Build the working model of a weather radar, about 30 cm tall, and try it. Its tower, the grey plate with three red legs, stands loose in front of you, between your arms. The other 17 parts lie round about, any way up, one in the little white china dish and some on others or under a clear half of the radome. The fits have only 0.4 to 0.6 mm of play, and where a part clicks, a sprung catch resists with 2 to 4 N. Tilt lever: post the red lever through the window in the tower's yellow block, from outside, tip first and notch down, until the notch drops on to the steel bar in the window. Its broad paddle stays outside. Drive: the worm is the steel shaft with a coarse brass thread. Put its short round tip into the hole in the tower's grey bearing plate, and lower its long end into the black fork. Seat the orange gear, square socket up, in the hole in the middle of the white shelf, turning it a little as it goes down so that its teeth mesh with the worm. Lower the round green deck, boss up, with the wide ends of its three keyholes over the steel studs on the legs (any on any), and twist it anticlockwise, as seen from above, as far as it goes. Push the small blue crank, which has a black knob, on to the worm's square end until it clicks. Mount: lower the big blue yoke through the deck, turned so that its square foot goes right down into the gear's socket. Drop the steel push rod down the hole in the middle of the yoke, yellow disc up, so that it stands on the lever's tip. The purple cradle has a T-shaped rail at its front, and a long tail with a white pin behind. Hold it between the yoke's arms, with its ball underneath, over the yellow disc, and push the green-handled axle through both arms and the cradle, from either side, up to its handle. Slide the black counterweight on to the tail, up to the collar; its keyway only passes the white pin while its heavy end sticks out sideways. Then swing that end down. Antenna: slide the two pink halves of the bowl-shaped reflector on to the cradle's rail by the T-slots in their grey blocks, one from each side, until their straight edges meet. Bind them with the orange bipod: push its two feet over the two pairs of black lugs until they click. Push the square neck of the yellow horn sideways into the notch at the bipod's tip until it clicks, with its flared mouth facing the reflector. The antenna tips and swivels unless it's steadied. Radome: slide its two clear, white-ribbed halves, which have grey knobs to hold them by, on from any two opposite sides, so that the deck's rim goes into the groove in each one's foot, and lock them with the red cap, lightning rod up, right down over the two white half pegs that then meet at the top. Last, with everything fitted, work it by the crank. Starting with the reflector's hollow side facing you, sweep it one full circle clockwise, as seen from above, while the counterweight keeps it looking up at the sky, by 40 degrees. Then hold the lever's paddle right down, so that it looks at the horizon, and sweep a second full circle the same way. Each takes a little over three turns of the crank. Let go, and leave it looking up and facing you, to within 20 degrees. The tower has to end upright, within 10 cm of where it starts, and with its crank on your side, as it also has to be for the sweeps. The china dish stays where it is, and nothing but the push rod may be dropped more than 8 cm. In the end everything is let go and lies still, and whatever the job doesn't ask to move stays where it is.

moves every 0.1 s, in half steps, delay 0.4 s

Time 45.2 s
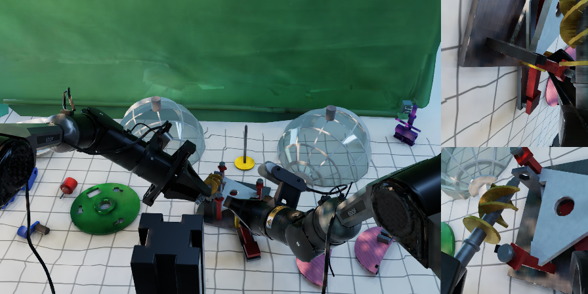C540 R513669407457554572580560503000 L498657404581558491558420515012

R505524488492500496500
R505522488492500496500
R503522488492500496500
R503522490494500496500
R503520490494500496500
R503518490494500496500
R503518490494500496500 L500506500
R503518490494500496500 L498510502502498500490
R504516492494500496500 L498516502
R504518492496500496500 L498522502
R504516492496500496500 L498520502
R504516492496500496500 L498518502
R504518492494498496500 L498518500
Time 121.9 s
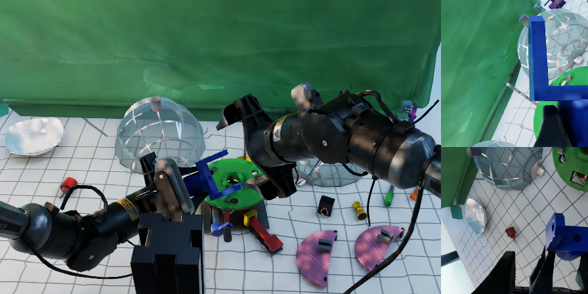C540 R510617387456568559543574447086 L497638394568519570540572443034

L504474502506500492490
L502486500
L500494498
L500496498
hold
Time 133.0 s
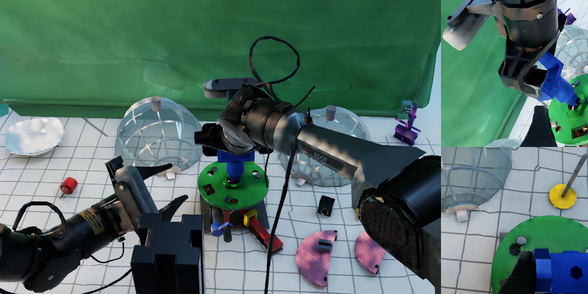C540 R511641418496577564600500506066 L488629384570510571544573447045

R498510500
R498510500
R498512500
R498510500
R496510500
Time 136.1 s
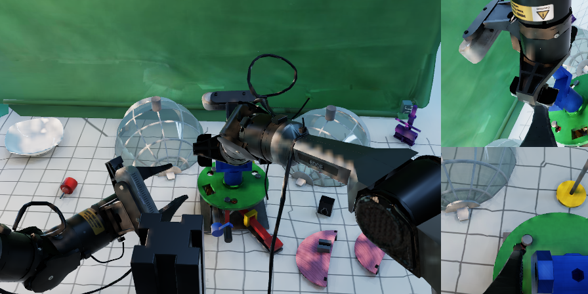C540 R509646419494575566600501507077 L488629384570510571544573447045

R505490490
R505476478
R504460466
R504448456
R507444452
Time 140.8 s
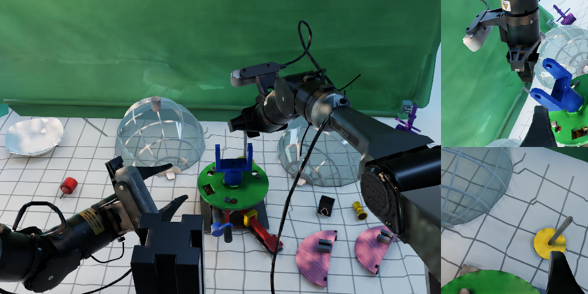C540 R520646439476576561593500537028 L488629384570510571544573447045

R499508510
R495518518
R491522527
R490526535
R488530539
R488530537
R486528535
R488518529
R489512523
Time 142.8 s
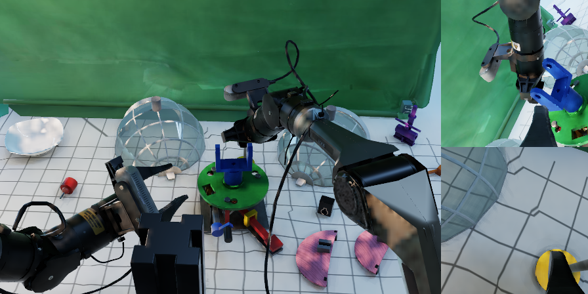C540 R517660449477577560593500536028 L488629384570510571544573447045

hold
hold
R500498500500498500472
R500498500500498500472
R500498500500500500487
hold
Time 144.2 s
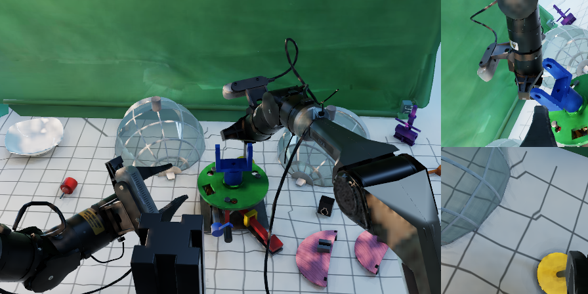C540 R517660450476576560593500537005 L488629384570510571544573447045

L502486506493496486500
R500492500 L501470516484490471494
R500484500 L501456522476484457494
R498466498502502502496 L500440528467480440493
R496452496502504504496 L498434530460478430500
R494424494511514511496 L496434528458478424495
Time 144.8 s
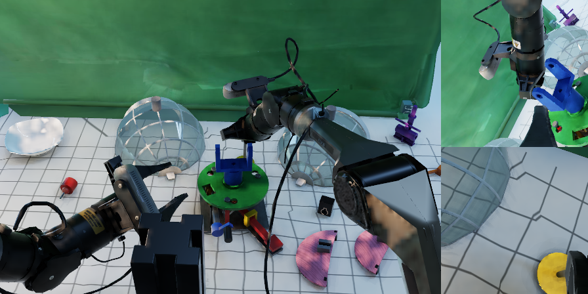C540 R517659450476576560593500537006 L488628385568508573549569446042

R492400492519524521496 L493436524458480422500
R481382483528530539496 L493442520456482420495
R469378474535532552496 L495446516456484420500
R451380451536522566496 L497452510456486420495
R438384433534512574496 L498456506456488420500
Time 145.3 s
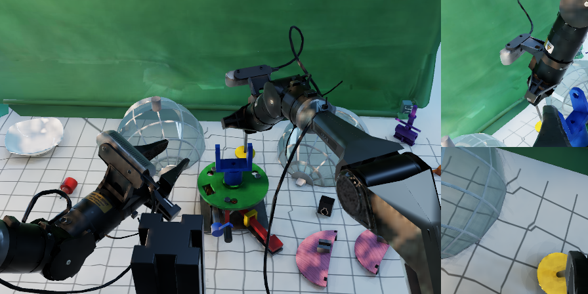C540 R518648450477572565596504529006 L487617391557499582580524445033

R427396408526498581496 L500462502455492418500
R420408390519488585496 L502464498455494418500
R429422374513480585496 L506468494453494418500
R438432363509476588496 L508472492454496420500
R466436356509476586496 L511476487454496420500
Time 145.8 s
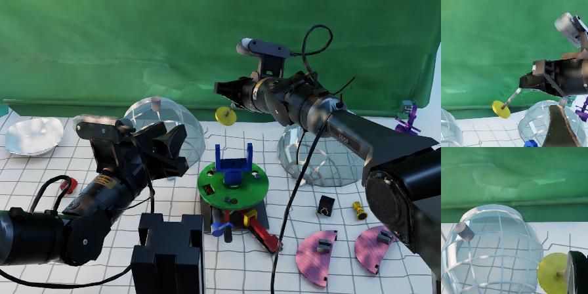C540 R511626443468546582592536516006 L486609394546496589584468455027

R488438352509480586496 L513480483454498420500
R511442367508486578496 L519482479454500420500
R528448382508492570496 L521484477452500423500
R531462414507496552496 L523484475456502430500
R529472438504498538496 L523486475460502436500
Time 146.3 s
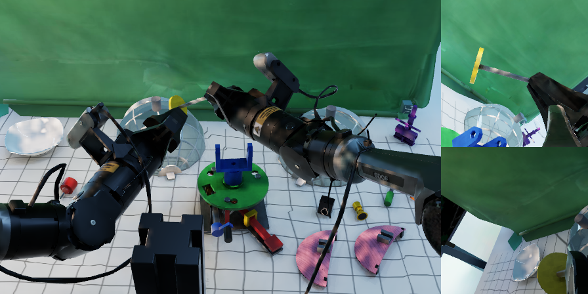C540 R500610413439508579549582530006 L487605393538502592548414482027

R516484465503498520496 L519488479471502451500
R507494482503500510496 L517488481478504465500
R501500490 L513488487489504481500
R502502492 L511486489495506490500
R500504492 L510486491500506494500
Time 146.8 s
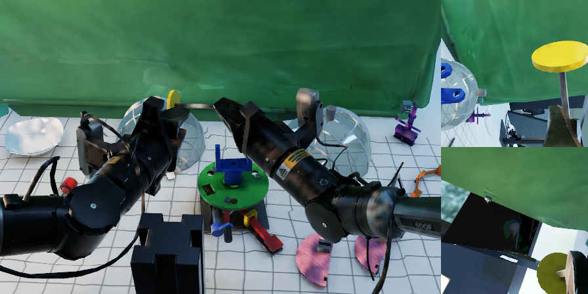C540 R505603397438484577518592534006 L489604389538511592507401509027

R500504492 L510486493502506496500
R500502494 L510486493502506496500
L510486493502506496500
L508488494
L506490496
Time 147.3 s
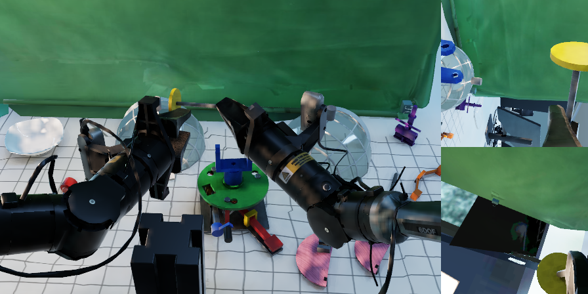C540 R505602396438482577516593534006 L490604388538514591496401516027

L504494498
L502496500
hold
hold
hold
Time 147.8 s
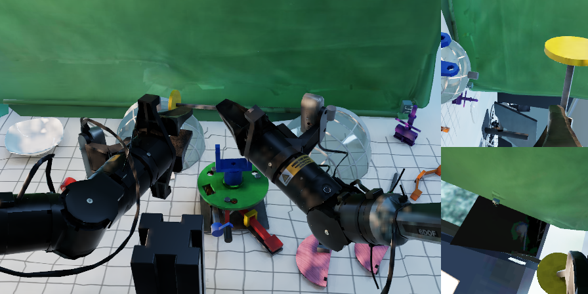C540 R505602395438482577516592535006 L491602388540513591494402516027

hold
L502502508
L503502514500498502500
L509504524
L512508535
L518514543
L521514547
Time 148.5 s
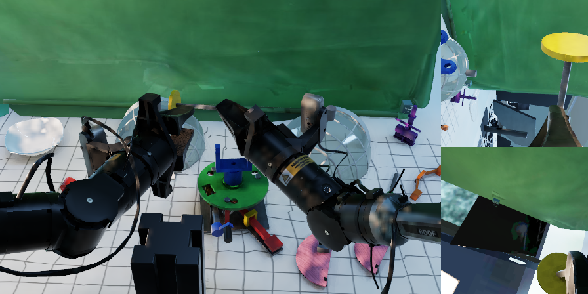C540 R505602395438482576516592535006 L492601388541511590493401515027

L518514543
L514514537
L510512528
L507512520
L503512514
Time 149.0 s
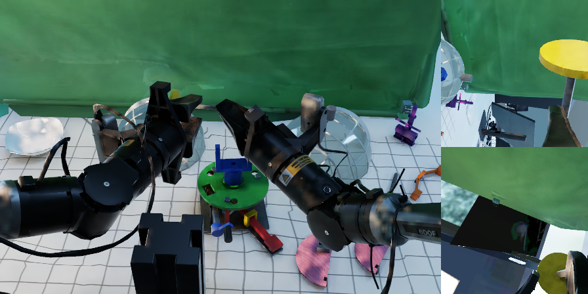C540 R505602395438482576516592535006 L495602395541512591494401515027

L501510510
L500510508
L500510506
L500510506
L498510506
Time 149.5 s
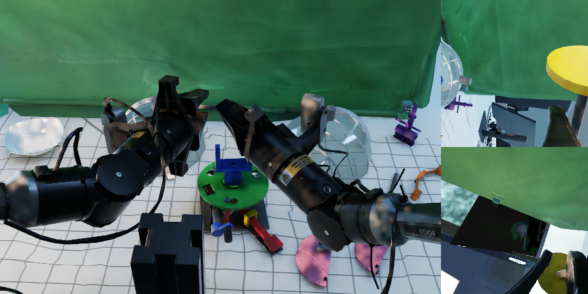C540 R505602395438482576516592535006 L496602398541512590494401515027

L498508504
L498504502
hold
hold
L500502500500500502473
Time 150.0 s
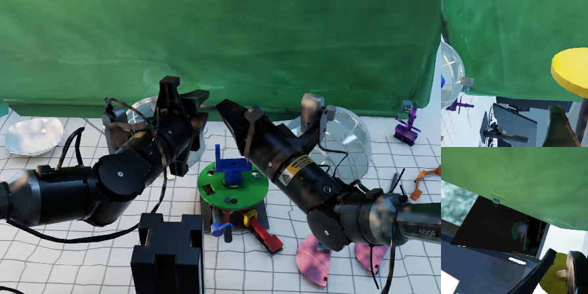C540 R505602395438482576516592535006 L496603399541512591495401516027

L500502500502500502473
L500502500500500502487
L498500500500500500495
L498500500502500500495
L498500500502500500495
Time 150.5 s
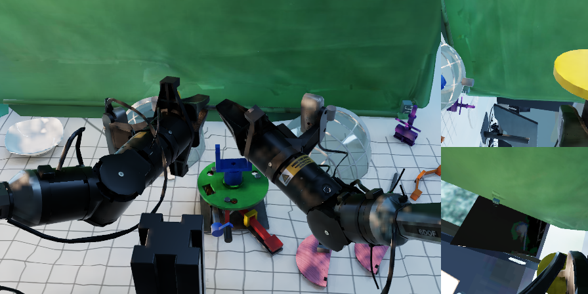C540 R505602395438482577516592535006 L496603399541512590495401516009

hold
hold
hold
hold
R500500500498500500514
R500500500498500500512
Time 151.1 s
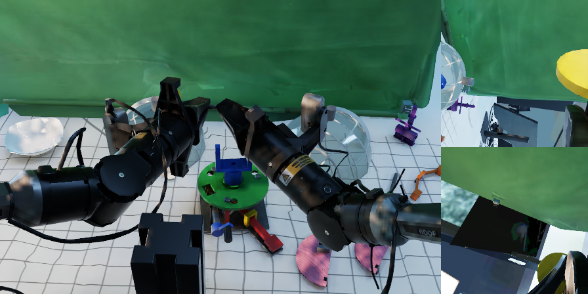C540 R505602396438482577516592535006 L497603399541512590495401516005

R500502500498500500508
hold
hold
hold
R504504496
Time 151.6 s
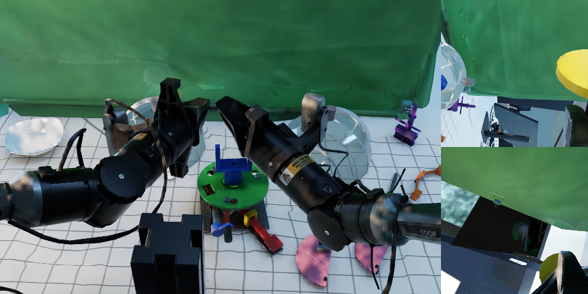C540 R506602395438481577515593535017 L497604399541512590495401515005

R508504492
R521508479
R532512468
R538512456
R541510452
R536506458
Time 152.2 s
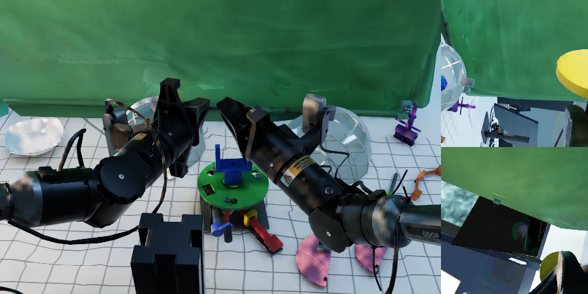C540 R506602394438482577515593534017 L496604399541512590495401515005

R530502468
R517498481
R510496491
R504496498
R504496498
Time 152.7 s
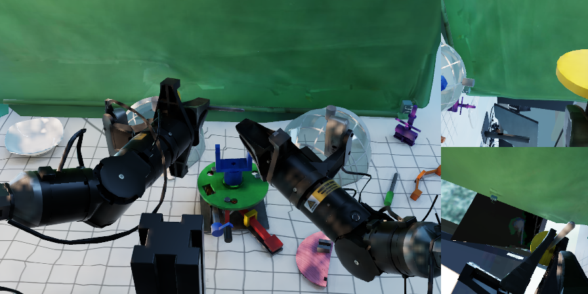C540 R513605386438484577516593533017 L496604399541512590495401515005

R504496500
R504496500
R502496500
hold
hold
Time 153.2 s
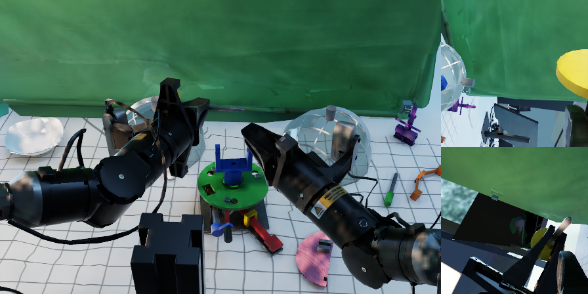C540 R514605384438483577516593533017 L496604399541512590495401515005

hold
hold
L502500504502500508495
L504502508505500514495
L513506517512498531495
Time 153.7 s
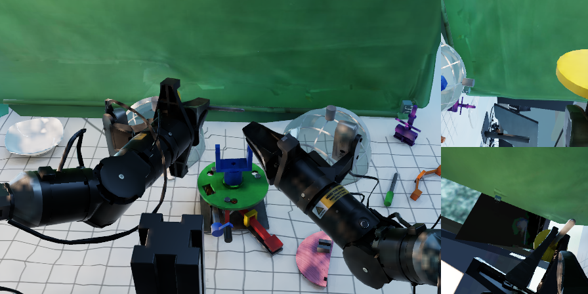C540 R515604384438482576515593534017 L496604399541512590495401515005

L519514525516498545495
R502508506504502492500 L526522533521498563495
R507514514507504484500 L528526537524498573495
R518530529514510467500 L530530538526498581495
R524544543519514453500 L530532536527500583495
R537560558524516435500 L530534534525500585495
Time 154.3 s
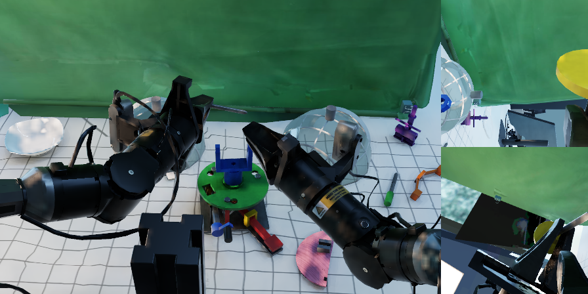C540 R515605384438482577515593535017 L498605403537513592518402506005

R548568566528518422500 L532536534523500585495
R560574567529516416500 L530538534523500585495
R566580567527514412500 L530540532521500585495
R578586564525510410500 L528544531519502583495
R583590562523508409500 L528546529517502583495
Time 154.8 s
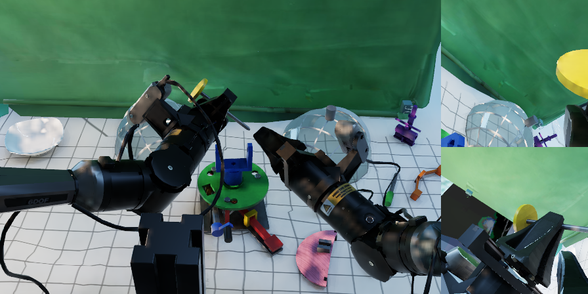C540 R522614393441492580548577543017 L504611411529515595569428490005

R583586550517506415500 L523550523514502571495
R580580540514502423500 L519554519511500559495
R562560529509500443500 L515552509506500540495
R547546521506500458500 L512548505503502526495
R525526515503500476500 L510534499503502512495
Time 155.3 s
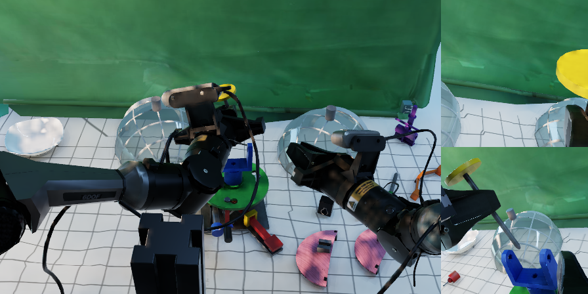C540 R538631404448511585583527548017 L508620418521517596597481482005

R513514511501500486500 L510524497502502506495
R507506510500502494500 L506516496
R504504508 L506512496
R504504508 L506510496
R504504508 L506510496
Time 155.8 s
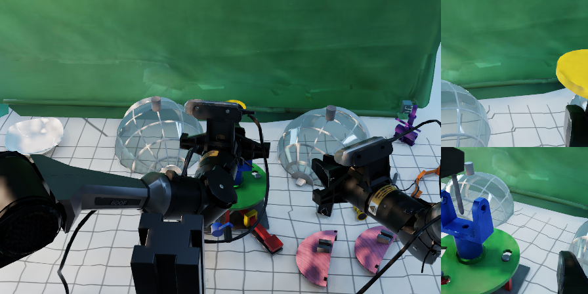C540 R547639407451520585587503549017 L509629420517518597598499483005

R504504508 L506508496
R502502506 L506508496
L506508496
L504506496
L502502498
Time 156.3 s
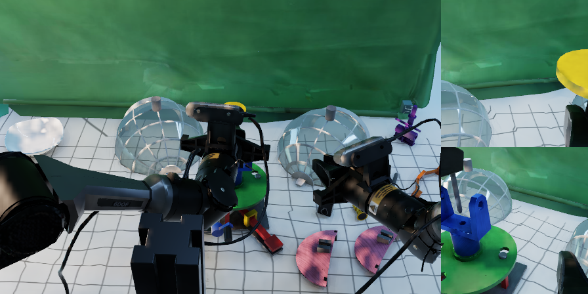C540 R547640408452521585587501549017 L510629420517518597598500483005

hold
hold
hold
L498506502502502498495
L496512502
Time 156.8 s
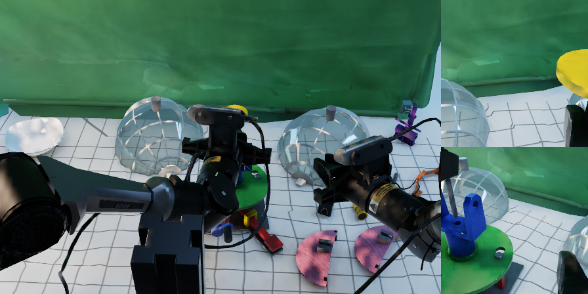C540 R548640408453521586588501548017 L510631420518518597598500482005

L494514502
L494514504
L494512504
L494512504
L494514504
L496516504
L496516504
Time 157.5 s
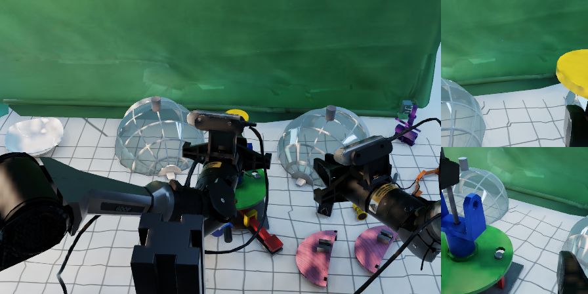C540 R548640408453521586588501548017 L511633419520517597598499480005

L498514502
L496510502
L496504502
L496504504
L496504504
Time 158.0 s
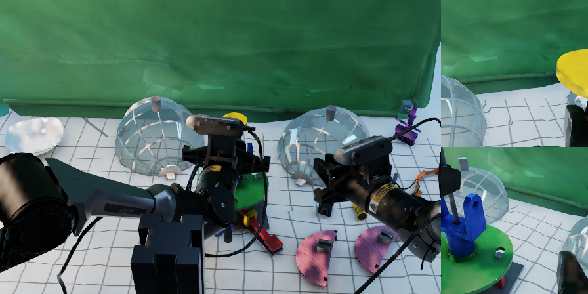C540 R548640408453521586588501548017 L510635419519517597598499481005

L496502504
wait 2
L498508502
L500516500
L500520500
L498520500
L498512502
L498504502
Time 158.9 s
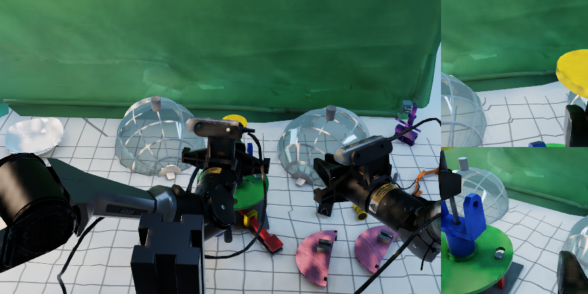C540 R548640408453521586588501548017 L510636420519517597598499481005

hold
hold
hold
hold
L498498500502500500514
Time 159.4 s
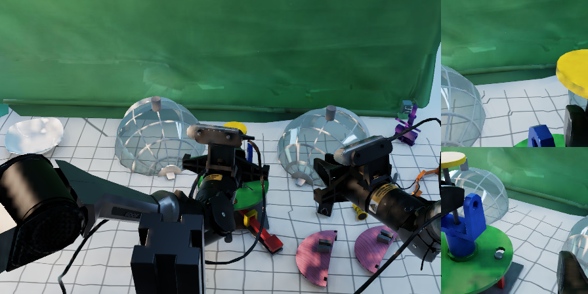C540 R548640408453521586588501548017 L510640420519518596598499480005

L498498500502500500512
L498498500500500500508
hold
hold
hold
L502500492
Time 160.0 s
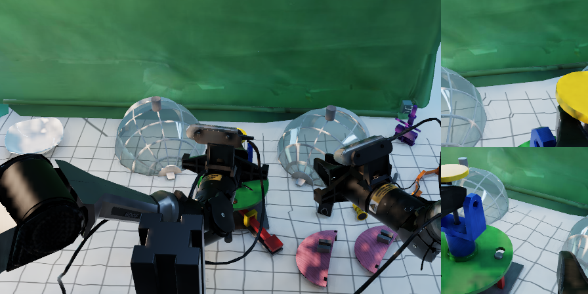C540 R548640408453521586588501548017 L510639420519517597598499481016

L503498484
L498494466
L493490450
L491486438
L488484435
L489486445
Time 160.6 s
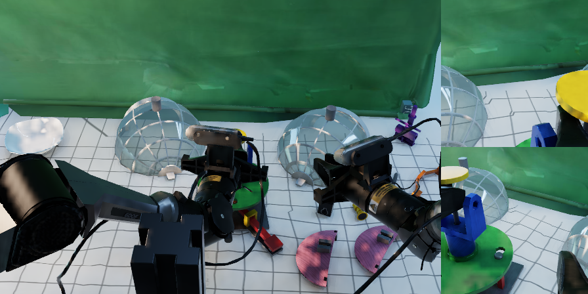C540 R548640408453521586588501548017 L510640419519517597598500481016

L490488455
L492492472
L495494486
L498496494
L500498494
